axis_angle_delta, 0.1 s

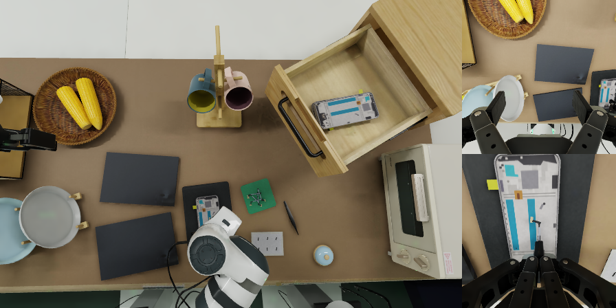R 350 59 35, -2 0 -100, 7 -100 0, 1. L 571 412 355, 3 0 -100, 0 -100 0, 88. Camera 468 28 873, 16 -4 -99, -2 -100 3

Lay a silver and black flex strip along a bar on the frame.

right position: 0.4 0.9 -0.4; rotation: -0.03 -0.40 0.91 2.1; gripper: 0.0
